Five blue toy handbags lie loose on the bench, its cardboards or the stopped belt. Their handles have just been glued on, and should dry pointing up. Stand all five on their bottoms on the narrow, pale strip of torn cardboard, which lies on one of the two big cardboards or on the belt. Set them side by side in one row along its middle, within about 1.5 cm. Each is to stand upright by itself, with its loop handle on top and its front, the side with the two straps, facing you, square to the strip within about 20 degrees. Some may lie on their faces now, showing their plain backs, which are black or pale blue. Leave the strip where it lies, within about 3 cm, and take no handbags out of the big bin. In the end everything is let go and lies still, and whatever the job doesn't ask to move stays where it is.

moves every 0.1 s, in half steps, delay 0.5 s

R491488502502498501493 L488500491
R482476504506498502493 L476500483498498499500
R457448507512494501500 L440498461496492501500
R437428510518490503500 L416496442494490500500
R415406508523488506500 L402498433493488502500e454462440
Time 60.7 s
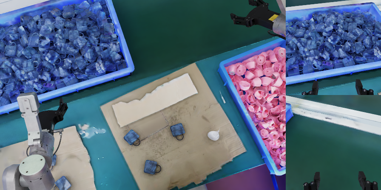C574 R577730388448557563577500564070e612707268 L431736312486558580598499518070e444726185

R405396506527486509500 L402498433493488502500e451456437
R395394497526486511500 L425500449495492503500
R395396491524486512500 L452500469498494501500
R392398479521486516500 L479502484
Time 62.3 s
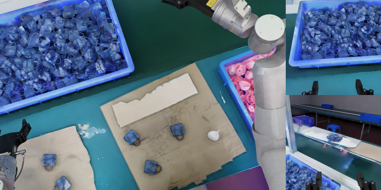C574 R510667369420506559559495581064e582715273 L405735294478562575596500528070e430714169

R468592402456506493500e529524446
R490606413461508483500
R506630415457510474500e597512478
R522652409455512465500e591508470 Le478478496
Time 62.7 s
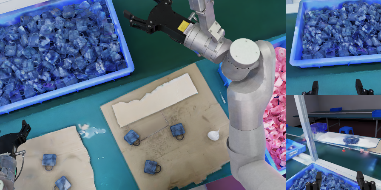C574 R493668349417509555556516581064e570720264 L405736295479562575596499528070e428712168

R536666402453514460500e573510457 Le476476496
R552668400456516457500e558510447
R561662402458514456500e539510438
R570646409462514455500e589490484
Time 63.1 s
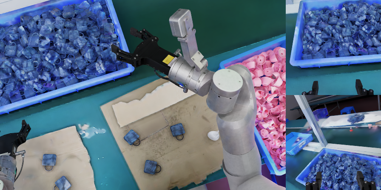C574 R490683335421526555561533572064e573724255 L405736294478562575596500528070e425709167

R573624422470514459500
R587608438479512455500e709312696 Le484482498
R606604452482512450500e645274694 Le482482497
R629602460485516446500e573274660
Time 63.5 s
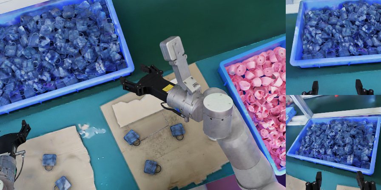C574 R498710320436558551576534556064e588722255 L405736294478562575596500528070e423707167

R633590465487518447500e515296628
R617578471490516454500e486346591
R603570478494514459500e470390565
R553546502500506477500
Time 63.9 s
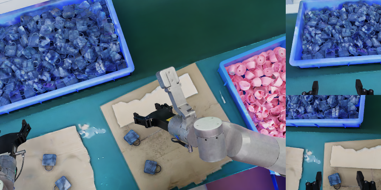C574 R508733302456581538586526543064e610703272 L405736294478562575596500528070e422706166

R509530513503498495500
R497516510 Le490490499
R502508499e494492507 Le490490499
Re494490507
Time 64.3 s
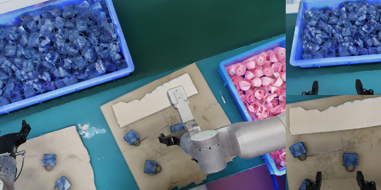C574 R530751292487594531595502532064e615676291 L405736294478562575596500528070e422705166

hold
hold
hold
hold
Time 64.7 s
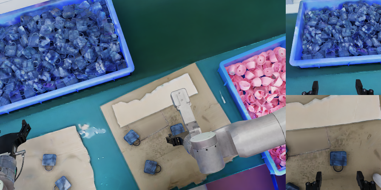C574 R531755294489594532595500532064e612672294 L405736294478562575596500528070e421704166

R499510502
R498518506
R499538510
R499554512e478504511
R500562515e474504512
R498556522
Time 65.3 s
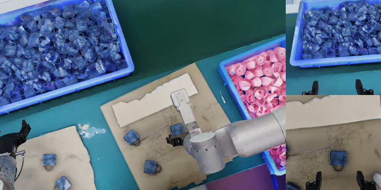C574 R531755294489594533595500533064e611671295 L405736294478562575596500528070e420703166

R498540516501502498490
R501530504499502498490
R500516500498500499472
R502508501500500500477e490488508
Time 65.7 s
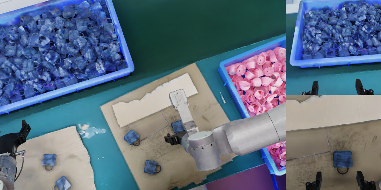C574 R530765297489594532595500533064e609673296 L405736294478562575596500528070e420703166

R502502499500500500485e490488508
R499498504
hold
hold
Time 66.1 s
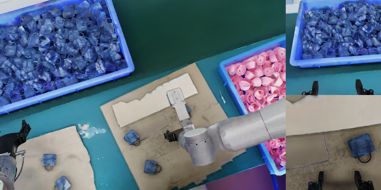C574 R529770299489594532595500532048e606674297 L405736294478562575596500528070e420703166

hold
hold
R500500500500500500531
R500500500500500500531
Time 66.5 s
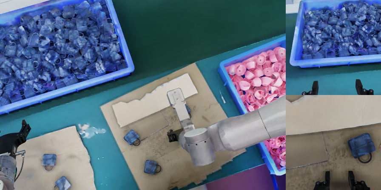C574 R530771299489594532595500532033e605673298 L405736294478562575596500528070e420703166

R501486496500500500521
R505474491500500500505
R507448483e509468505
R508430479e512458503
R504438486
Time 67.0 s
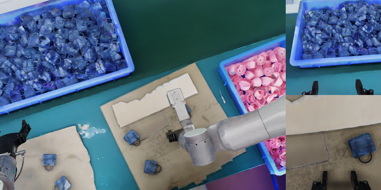C574 R530771299489594532595500532059e606672298 L405736294478562575596500528070e420703166

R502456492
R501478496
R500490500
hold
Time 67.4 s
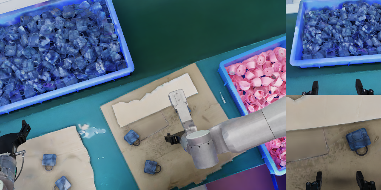C574 R531762295490594532595499532063e607669298 L405736294478562575596500528070e420703166

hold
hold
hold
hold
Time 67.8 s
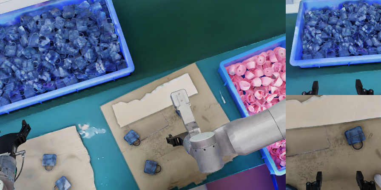C574 R531757294489594532595500532063e608665298 L405736294478562575596500528070e420703166

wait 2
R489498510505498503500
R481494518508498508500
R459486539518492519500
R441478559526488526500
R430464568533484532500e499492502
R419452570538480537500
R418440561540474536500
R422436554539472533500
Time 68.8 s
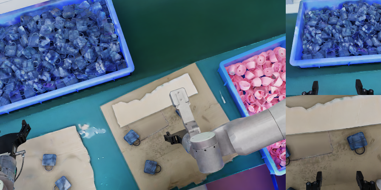C574 R526754299481590539593505536063e608665298 L405736294478562575596500528070e420703166

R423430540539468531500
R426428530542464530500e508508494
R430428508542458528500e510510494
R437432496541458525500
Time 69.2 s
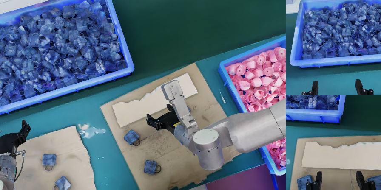C574 R508743312452568555583516553063e609664298 L405736294478562575596500528070e420703166

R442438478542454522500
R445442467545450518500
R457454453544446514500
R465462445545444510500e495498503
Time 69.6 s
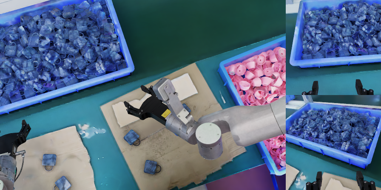C574 R491726317423535553561513578063e609664298 L405736294478562575596500528070e420703166

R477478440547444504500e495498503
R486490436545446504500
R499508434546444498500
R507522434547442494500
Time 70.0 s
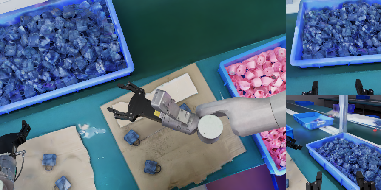C574 R479713309404509527526492596063e609663298 L405736294478562575596500528070e420703166

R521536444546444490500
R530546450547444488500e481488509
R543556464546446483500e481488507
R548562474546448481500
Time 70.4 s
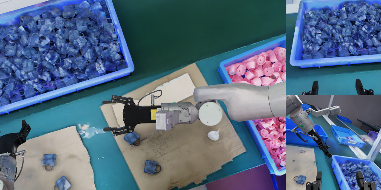C574 R477710293401504486486460590063e606661299 L405736294478562575596500528070e420703166

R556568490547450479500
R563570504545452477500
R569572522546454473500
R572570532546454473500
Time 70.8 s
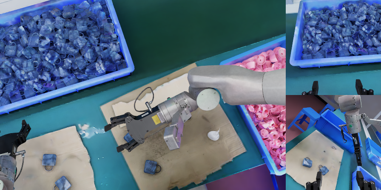C574 R484720281416524451449437558063e602658302 L405736294478562575596500528070e420703166

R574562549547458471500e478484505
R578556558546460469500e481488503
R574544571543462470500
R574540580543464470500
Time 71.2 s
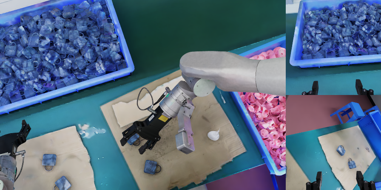C574 R498735280443555439424436513063e597653303 L405736294478562575596500528070e420703166

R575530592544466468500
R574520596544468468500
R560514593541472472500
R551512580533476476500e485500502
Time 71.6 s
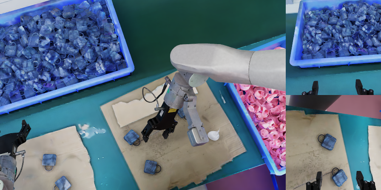C574 R515747292476583449415457469063e592649304 L405736294478562575596500528070e420703166

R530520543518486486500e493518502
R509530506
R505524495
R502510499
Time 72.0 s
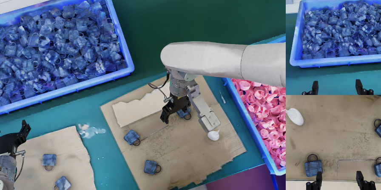C574 R530753311505597476420490442063e587646305 L405736294478562575596500528070e420703166

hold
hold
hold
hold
